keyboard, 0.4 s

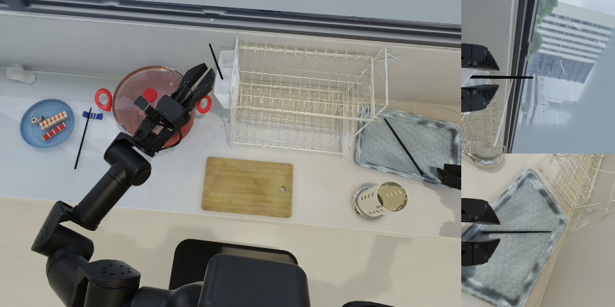R 674 912 221, -30 74 61, 90 1 43, 24. L -66 720 457, 63 -18 76, 74 -16 -65, 24. Camera 1019, 0 96 29, 100 0 0

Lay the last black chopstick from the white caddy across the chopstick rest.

R> x1 L> d20 r6 w24 x24
